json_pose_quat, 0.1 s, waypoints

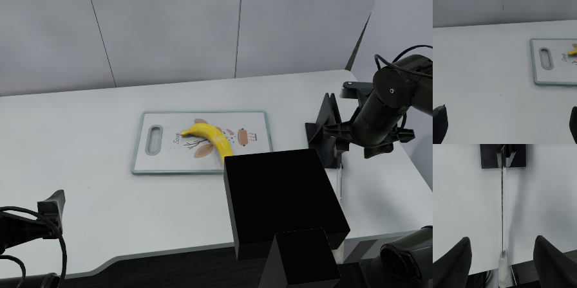R 206 -277 170, 20 -7 -98, -20 -98 3, 50. L 110 291 254, 86 -4 -50, -6 -100 -3, 100. Camera -164 37 659, 65 -7 -76, -11 -99 0
{"right": {"position": [0.206, -0.277, 0.170], "rotation": [0.025, 0.989, -0.098, 0.104], "gripper": 0.050}, "left": {"position": [0.110, 0.291, 0.254], "rotation": [0.002, 0.866, -0.033, 0.499], "gripper": 0.100}}

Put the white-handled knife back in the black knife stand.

{"right": {"position": [0.188, -0.273, 0.138], "rotation": [0.043, 0.984, -0.095, 0.146]}}
